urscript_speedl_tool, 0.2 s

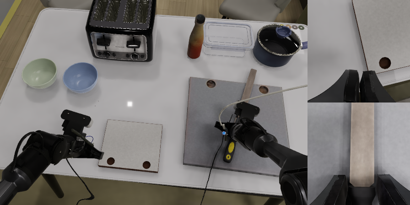R 287 833 354, 16 90 41, 93 1 -37, 29. L -199 728 266, 13 93 34, 94 0 -35, 0. Camera 866, 0 87 49, 100 0 0

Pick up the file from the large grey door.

speedl(in_tool([0.043, -0.004, -0.071, 0.02, 0.22, -0.05]), a=5) # right
rq_move(255) # right
speedl(in_tool([0.000, 0.000, 0.000, 0.00, 0.00, 0.00]), a=5) # left
rq_move(255) # left
